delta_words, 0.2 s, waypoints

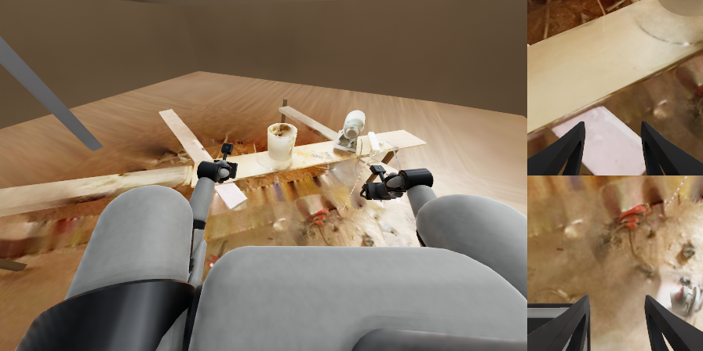R 476 544 405, 1 89 45, 100 0 -1, 46. L -157 493 521, 10 66 75, 98 7 -19, 46. Base. Camera 679, 0 72 69, 100 0 0

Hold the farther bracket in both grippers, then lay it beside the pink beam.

R right 0 tipaway 0 open 1 L right 0 tipaway 0 close 1 B528492509
